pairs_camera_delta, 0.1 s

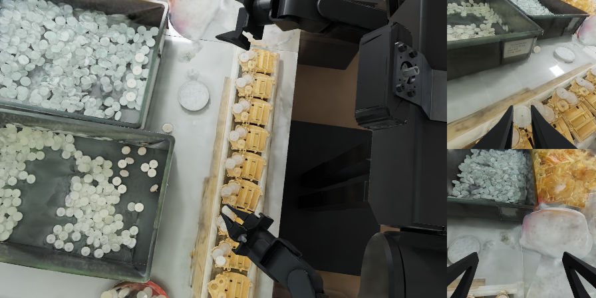R 3 -305 815, -80 -12 58, 18 -98 5, 99. L 10 144 819, -66 -51 55, 60 -80 -2, 20. Base. Camera 931, 0 -19 -98

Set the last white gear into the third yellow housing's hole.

L: position x=+5 y=-1 z=+3 rotation rx=+0.3 ry=-0.1 rz=+0.5 grip=-4 | base forward=+0 left=+0 turn_left=+0.0
